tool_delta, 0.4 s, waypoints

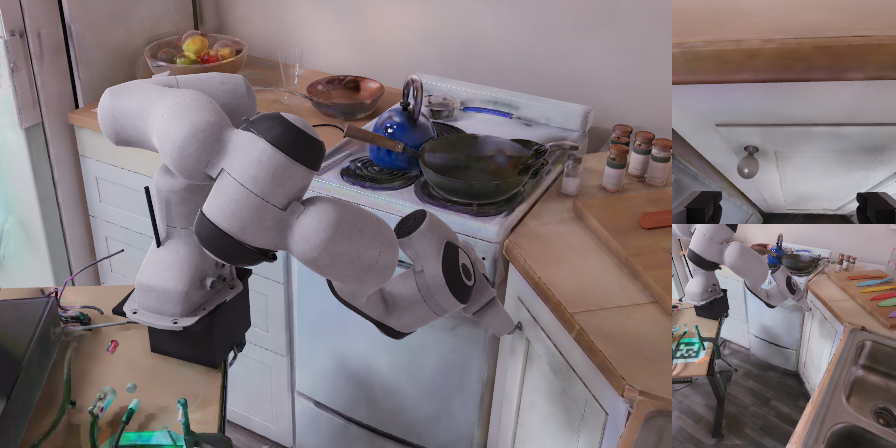R 297 905 1257, 62 76 19, 25 3 -97, 75. Camera 856, 0 50 87, 100 0 0

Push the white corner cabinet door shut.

R504501440496495500502
